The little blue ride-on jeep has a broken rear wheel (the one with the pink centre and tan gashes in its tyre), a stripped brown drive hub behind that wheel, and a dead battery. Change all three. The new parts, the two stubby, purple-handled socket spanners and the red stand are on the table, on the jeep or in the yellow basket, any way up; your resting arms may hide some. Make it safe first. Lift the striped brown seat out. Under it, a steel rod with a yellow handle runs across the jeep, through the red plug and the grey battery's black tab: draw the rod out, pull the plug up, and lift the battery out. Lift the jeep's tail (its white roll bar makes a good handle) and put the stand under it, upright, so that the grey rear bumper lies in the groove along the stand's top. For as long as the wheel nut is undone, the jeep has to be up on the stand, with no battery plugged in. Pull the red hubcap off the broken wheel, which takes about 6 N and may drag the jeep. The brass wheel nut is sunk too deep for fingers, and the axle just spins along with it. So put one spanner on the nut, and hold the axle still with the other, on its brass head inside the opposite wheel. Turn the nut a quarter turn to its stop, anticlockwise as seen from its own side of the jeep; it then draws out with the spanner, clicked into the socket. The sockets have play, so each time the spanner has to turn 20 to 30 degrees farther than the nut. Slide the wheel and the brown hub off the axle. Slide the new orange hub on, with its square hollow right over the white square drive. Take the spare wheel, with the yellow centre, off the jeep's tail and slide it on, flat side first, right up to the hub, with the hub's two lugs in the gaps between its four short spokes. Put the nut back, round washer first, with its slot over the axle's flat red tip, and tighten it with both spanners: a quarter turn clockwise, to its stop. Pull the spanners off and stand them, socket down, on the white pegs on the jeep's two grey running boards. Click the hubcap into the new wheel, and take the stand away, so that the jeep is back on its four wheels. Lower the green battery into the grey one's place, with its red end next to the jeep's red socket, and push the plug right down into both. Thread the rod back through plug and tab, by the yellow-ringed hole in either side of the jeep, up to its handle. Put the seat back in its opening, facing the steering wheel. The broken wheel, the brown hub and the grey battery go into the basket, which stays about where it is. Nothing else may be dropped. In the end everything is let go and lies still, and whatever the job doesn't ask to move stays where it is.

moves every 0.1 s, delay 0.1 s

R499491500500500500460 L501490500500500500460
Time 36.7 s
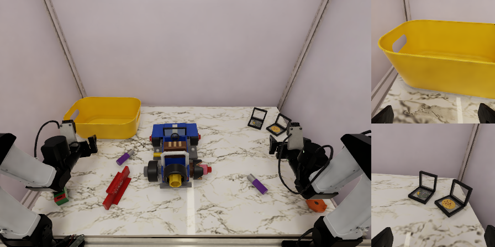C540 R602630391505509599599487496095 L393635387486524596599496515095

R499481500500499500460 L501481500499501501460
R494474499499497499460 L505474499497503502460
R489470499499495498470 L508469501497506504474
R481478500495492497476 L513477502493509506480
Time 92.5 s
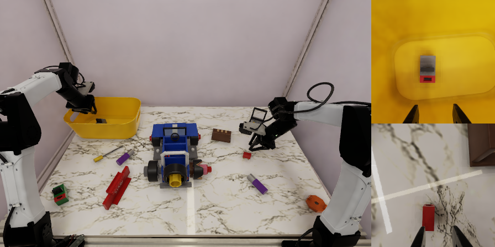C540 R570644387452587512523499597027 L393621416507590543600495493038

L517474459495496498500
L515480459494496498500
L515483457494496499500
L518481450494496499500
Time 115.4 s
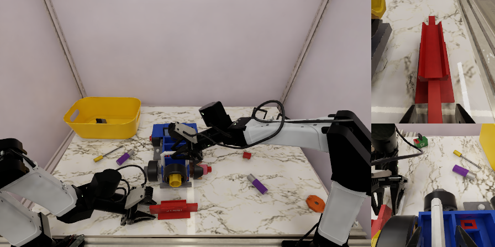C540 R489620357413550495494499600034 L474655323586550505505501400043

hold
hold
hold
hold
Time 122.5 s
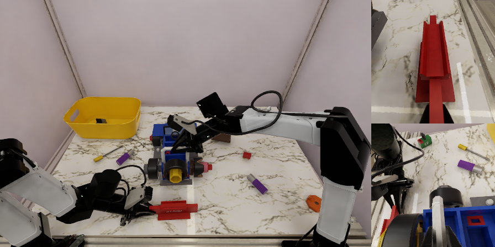C540 R489617359416553486494517598013 L474655322586550505506500400011

R497484508500499504490
R497485508500499504490
R497485508500499504490
R497485508500499504490
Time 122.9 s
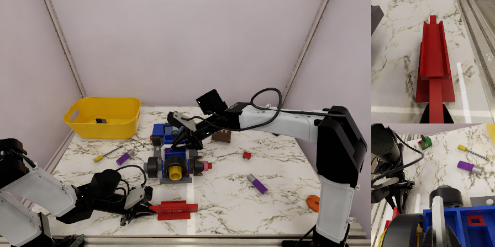C540 R489615361416552484494520598013 L474655322586550505506500400011

R497485508500499504490
R497485508501499504490
R498487507501499504490
R498488506502499504490
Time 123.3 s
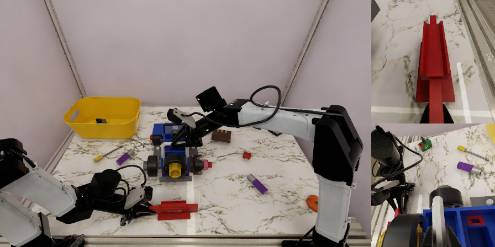C540 R489614362416552483495523597013 L474655322586550505506500400011

R498489505502499504490
R498489504503499504490
R498489504503499504490
R498489504503499504490
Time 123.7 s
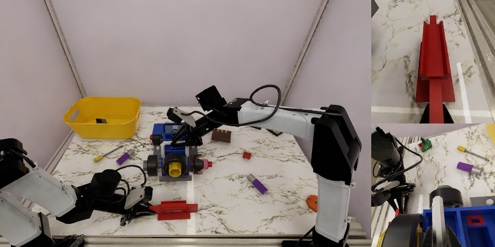C540 R489614362416552483495524597013 L474655322586550505506500400011

R498489504503499504490
R498489504503499504490
R498489504503499504490
R498489504503499504490
R498490504503499504490
R498490503503499504490
R498490503503499504490
R498491503503499504490
R498491503503499504490
R498491502504499504490
R498491503504499504490
R498491503503499504490
R498491503503499504490
R498491503504499504490
R498491503503499504490
R498491503504499504490 L499498507
R498491503503499504490 L497497513
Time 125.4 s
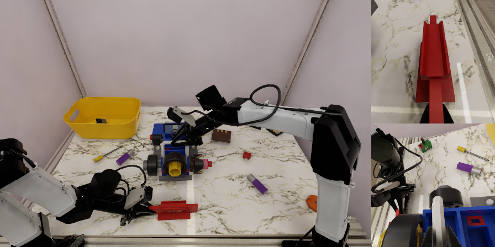C540 R489614362416552483495524597013 L473655322586550505506500400011

R498491503504499504490 L497497521501501501490
R498491503504499504490 L498496526
R498491503504499504490 L501497529
R498491503503499504490 L502498529502503500490
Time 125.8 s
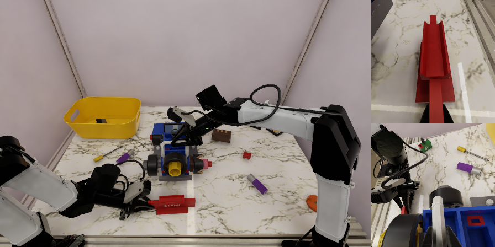C540 R489614362416552483495524597013 L472655328586551505507498400011

R498491503503499504490 L503498528502503500490
R498491502504499504490 L502498526502503500490
R498491502504499503490 L502498519502503500490
R498491502504499503490 L502498515502503500490
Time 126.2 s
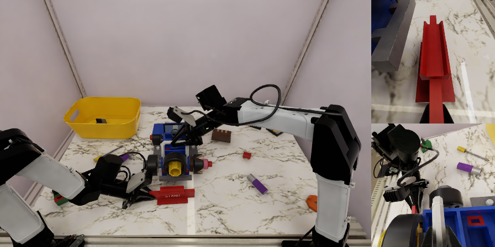C540 R489613362416552483495524597013 L471655337586551505507499400011

R498491503504499503490 L503498513
R498491502504499503490 L502498514
R498491502504499503490 L502498513
R498491502504499503490 L502499513
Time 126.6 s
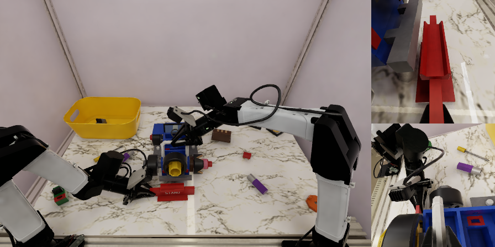C540 R489613363416552483495524597013 L471655339586550504505499400011

R498491502504499503490 L502499513
R498491502504499503490 L502500514
R498491502504499503490 L502500512
R498491502504499503490 L501501510
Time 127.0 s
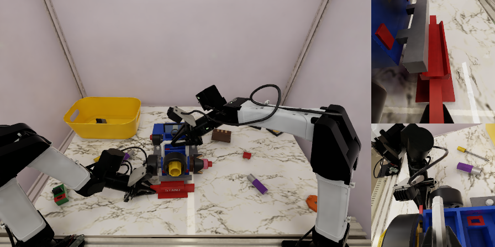C540 R489613363416552483495524597013 L471655342587550504505499400011

R498492502503499503490 L501501507
R498492502503499503490 L501501506
R498492502503499503490 L501501506
R498492502503499503490 L501501506
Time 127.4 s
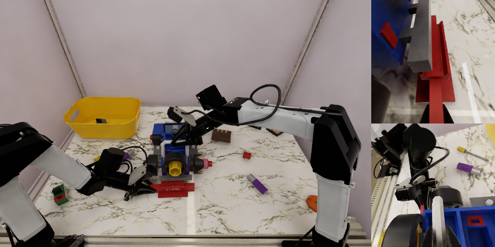C540 R489613363416551483495525597013 L471655342587550504504500400011

R497493502503499503490 L501501506
R497493501504499503490 L501501506
R497494501504499503490 L501501506
R497494501504499503490 L501501505
R497494501504499503490 L500501503
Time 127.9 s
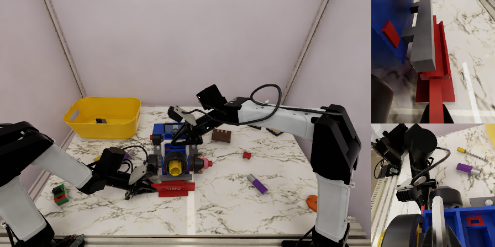C540 R489613363416551483495525597013 L472655343587550503504500400011

R497494501504499503490 L499501502
R497494501503499502490 L499501502
R497494501503499502490
R497494501503499502490
